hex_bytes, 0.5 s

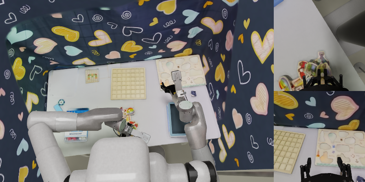R 163 1050 453, -16 58 80, 98 -3 21, 70. L -61 1169 204, 21 98 -3, -42 7 -91, 8. Camera 1206, -2 93 36, 100 2 0

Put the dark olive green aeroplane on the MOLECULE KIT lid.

8008008008008008000008647DD640805804801FFF
